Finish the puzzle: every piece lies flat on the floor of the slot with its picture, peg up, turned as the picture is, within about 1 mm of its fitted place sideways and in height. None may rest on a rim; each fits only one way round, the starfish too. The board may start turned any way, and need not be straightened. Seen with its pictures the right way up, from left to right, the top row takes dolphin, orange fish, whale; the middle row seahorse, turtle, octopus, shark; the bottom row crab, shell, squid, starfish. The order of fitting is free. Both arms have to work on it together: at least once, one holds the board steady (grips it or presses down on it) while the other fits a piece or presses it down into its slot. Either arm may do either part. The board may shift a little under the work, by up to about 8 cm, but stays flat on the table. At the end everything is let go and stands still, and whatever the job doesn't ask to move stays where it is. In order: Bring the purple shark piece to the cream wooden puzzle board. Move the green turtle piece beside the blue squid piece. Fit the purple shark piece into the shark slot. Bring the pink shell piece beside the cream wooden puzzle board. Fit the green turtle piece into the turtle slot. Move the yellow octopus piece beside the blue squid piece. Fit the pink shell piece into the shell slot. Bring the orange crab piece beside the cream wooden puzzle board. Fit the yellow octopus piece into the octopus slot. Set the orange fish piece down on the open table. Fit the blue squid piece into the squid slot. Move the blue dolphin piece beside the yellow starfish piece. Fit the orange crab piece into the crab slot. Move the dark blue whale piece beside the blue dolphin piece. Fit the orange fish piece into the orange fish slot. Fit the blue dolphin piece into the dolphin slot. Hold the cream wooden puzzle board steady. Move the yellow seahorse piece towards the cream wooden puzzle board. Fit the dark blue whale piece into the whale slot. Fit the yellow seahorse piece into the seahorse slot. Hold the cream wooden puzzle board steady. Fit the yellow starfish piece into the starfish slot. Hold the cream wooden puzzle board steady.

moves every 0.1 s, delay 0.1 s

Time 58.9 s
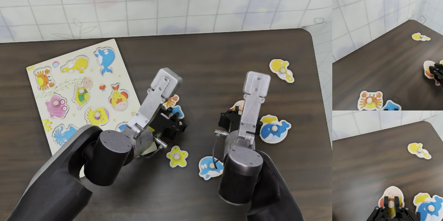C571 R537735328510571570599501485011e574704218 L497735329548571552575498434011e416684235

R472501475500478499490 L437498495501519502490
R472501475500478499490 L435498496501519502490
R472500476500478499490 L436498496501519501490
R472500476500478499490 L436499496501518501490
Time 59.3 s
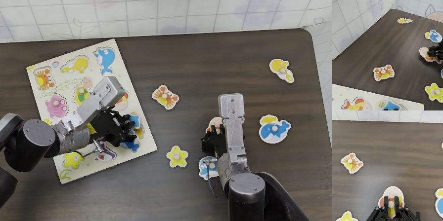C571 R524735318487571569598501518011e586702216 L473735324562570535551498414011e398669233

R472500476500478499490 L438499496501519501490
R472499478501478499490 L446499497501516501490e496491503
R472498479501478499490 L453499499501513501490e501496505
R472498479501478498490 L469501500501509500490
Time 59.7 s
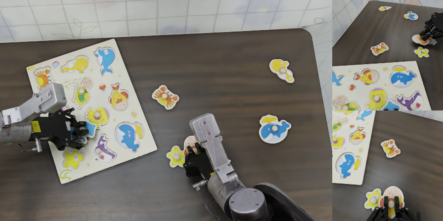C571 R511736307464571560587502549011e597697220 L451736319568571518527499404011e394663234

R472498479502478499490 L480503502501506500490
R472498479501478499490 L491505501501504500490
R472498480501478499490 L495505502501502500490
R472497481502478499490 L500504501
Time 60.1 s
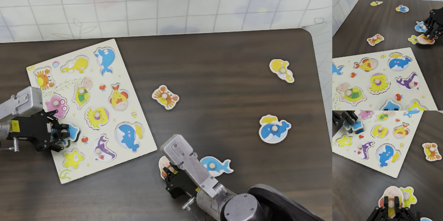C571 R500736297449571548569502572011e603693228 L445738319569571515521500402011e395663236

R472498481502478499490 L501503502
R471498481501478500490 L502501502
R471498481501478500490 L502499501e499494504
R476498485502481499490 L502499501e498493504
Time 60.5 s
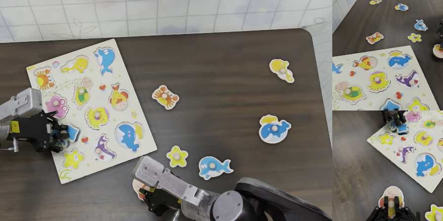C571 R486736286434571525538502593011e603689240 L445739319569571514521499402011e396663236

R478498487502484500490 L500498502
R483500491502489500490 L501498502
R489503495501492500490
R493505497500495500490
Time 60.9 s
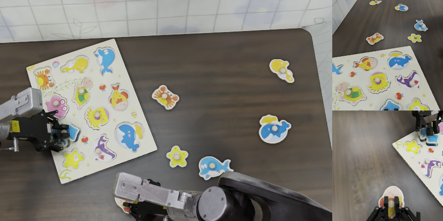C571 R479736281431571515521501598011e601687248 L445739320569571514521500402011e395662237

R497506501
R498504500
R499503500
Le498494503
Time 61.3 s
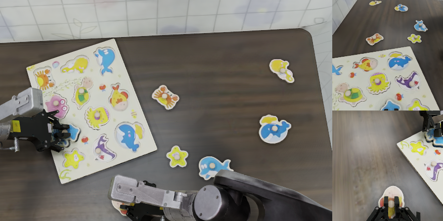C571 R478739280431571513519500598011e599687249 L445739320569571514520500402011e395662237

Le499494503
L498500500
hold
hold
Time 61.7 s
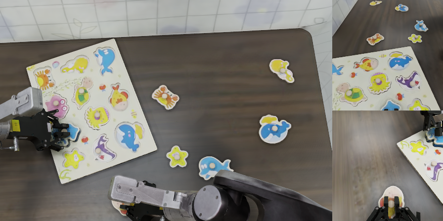C571 R478739280431571513519500598011e599687249 L445738320569571515521500402011e395661238

hold
hold
hold
hold
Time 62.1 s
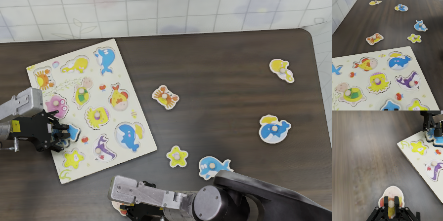C571 R478739280431571513518500598011e599687249 L445739320569571514521500402011e395661238

hold
L501501500
R500501500 L501502500
R501502500 L501503500
R501504500 L502504500
R501506500 L502505500
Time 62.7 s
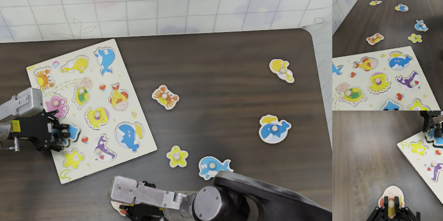C571 R478739280431571513519500598011e599687249 L445739320569571515521500402011e395661238

R501506500 L501506499
R500505499 L500506499
R500504499 L500506499
R500504499 L501505499
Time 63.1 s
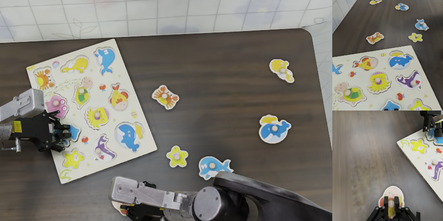C571 R478741280431571513519500598011e599687249 L445740320569571515521500402011e396661239

R500505499 L501506499
R500503499 L500506499e500497502
L500505498e499497502
L498505496
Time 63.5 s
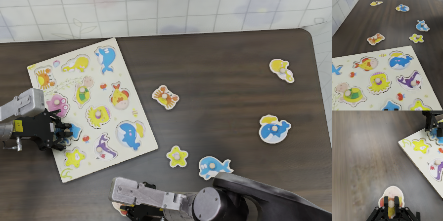C571 R478742280431571513519500598011e599687249 L446740321570570515521501402011e396661239

L498505496
L498505496
L498505497
L498505497
L498505497
L498505497
L498505497
L498505497
L498505497
L498505497
L499503498
L500501500
L500501499
L501501498
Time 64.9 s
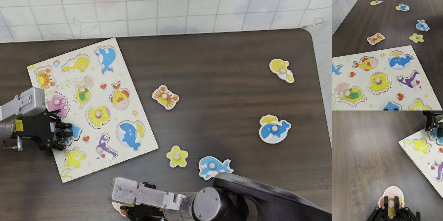C571 R478742280431571513519500598011e599687249 L446740321569570515521500402011e396661239

L501501497499499500490
L501502497
hold
L500500500
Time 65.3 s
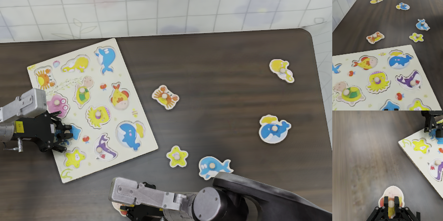C571 R478742280431571513519500598011e599687249 L446741320569571515522499402011e396661239

L500501501
L501502501
L501502501
L500502500
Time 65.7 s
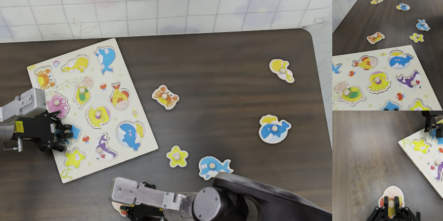C571 R478742280431571513519500598011e599687249 L446741320569570515522500402011e396661239

L500502500
L500502500
L500502500
hold
L500502499
L500502499
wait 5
R500500500500500500515 L500502499500500501515
R501501500500500500515 L500502499500500501515
R500500500501500500512 L500501499500500500511
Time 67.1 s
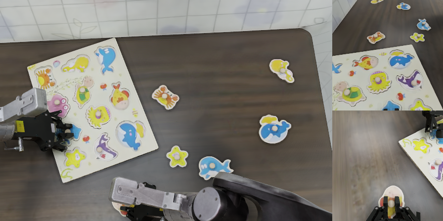C571 R478742280431571513519500598017e599687249 L446742320569571515522500402018e396661239

R499498501
hold
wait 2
R500494500 L500494501
R500489500 L500489501
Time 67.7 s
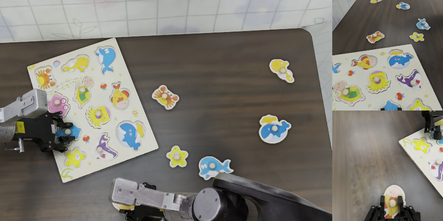C571 R478741280431571513518500598024e600687249 L446742320569571515522499402024e396660239

R504485502500502501500 L504484503501498500500
R508483505500504501500 L509482504501496500500
R520489508500509500500 L519485506501490499500
R528493511500513500500 L527490508501486499500
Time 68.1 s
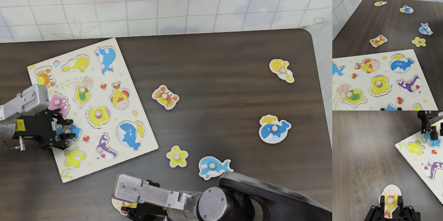C571 R480736282431570517523500597024e602686247 L448737322567571520528500404024e394659237

R539499513499517499500 L536496506500482500500
R545501515499520500500 L542497509500479499500
R548502514499521500500 L546498507500479499500
R548503514499521500500 L547498508500478499500
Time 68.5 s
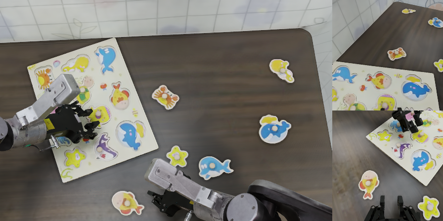C571 R499734290439570537551499586024e611685234 L463735328555572543560501420024e395663233

R547503514499521500500e512498463 L549497507500478498500
R547503514499521500500e508499464 L550498508500479498500
R540504510498518500500 L551498508500479498500e544548502
R535504509499515500500 L551498508500478498500e556551500
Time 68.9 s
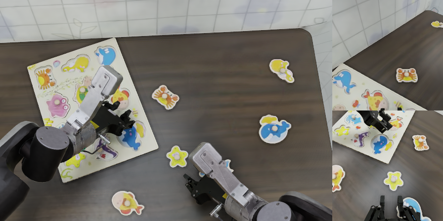C571 R517735297453571553574500567024e616684222 L479735334536571560584503446024e406676234

R525503508500511500500 L547499505499481496500
R517504504499508500500 L541499505499484497500
R509502503499505500500 L528501505500488498500
R504502501 L524501502500492498500
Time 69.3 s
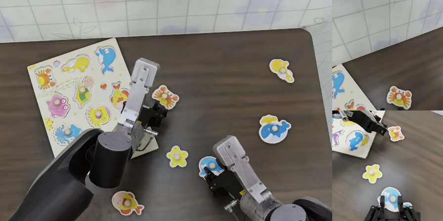C571 R525736300460571558582500557024e617683217 L494736336522571567595500468024e424690235

R502501501 L511501503500495499500
L509499502
L502499502
L502498501
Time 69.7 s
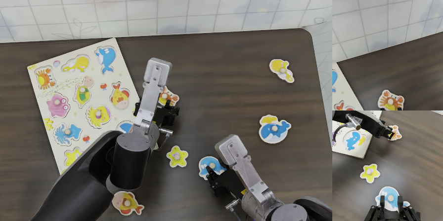C571 R526736300460571558582500557024e617683217 L497736337519571568596500473024e430692236

L501498501
L501498501
L501498501
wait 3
R499501501 L502501504
R498503503 L503503508
R496505505 L503508511
R496507506 L504510513
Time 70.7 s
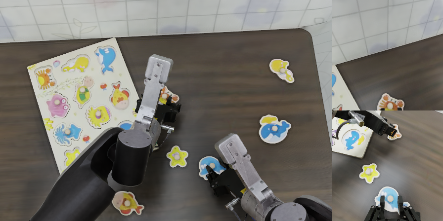C571 R525738301460571558582500557024e617684217 L498737340520570568596499473024e431692238

R496508505 L503511511
R496508504 L503510509
R497506502 L501509505
R498504501 L501507502
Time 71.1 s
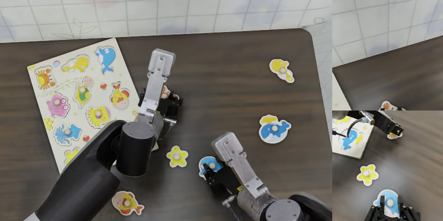C571 R524741302460571558582500557024e615685218 L499740344520570568596499473024e433691240

R499502500 L500506500
R499501500 L500504499
R499501500501500500482 L500503499499499500481
R499500500500500500482 L500502499499499500481
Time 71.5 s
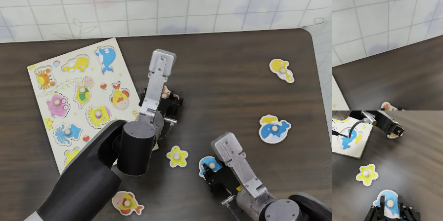C571 R524742303460571558582500557021e615685218 L499742344520570568596499473020e434691241

R499501499500500500489 L500502499500500500490
L499503499500500501495
L498503498499500501495
L498502499499500501495
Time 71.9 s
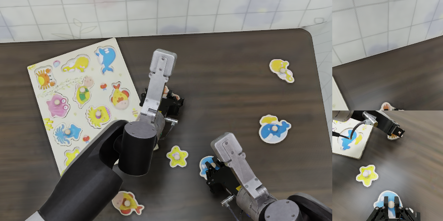C571 R524742303460571558582500557011e615686218 L499742344519570568596499473011e434691241

L499502499
hold
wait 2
R500495500 L500496499
R500490500 L500491499
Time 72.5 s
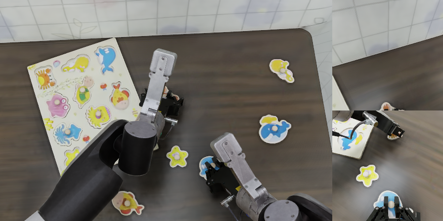C571 R524742302460571558582500557011e615686218 L499742344519571568596500473011e434691241

R499484503500501500490 L495484502501501499490
R498482506500503500490 L490479504501502499490
R493484511501506501490 L476483508501505499490
R490488515502509501490 L467486511502507499490
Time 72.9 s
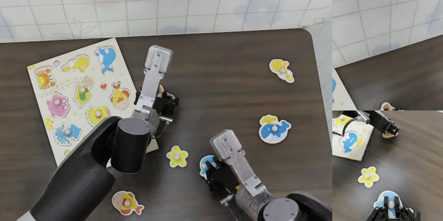C571 R523737303464572559585500553011e611689218 L495737344523572566595499469011e428688241

R486492519501512501490 L450491513502508501490e460481498
R483495521501514502490 L445493514501510500490e458477497
R481495521501514502490 L439495515501510500490
R482496520500514501490 L437495516502510501490
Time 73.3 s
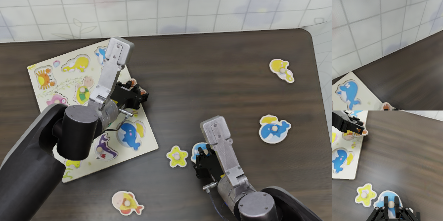C571 R519736310475571565593499537011e598697218 L478736347532571562590498457011e415681240

R481495521501514502490 L438496515502511502490
R481496522501514502490 L439495515501511501490
R482496521500514501490 L439495515501510501490
R482495522501514501490 L439496515501510501490
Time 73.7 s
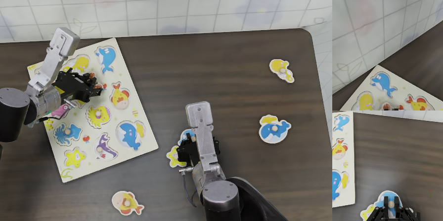C571 R512736318491572569599499514011e577703220 L450736352543571556580498440011e403669242

R484496519501512502490 L448497513501509501490
R486497516500511501490 L455497512501507501490e505493514
R491499513501508501490 L471499509501506500490e509498513
R493501511501505501490 L483500508501504499490
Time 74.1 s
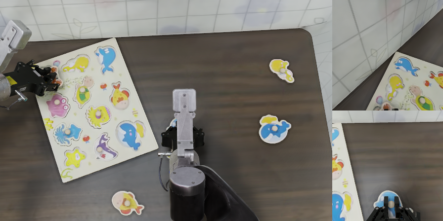C571 R507736324501571570600500499011e563704223 L431737355549571551573499431011e403664246

R497504507500503500490 L492502506
R498503505 L497503504
R500502504 L502503502
R500501503 L503502501
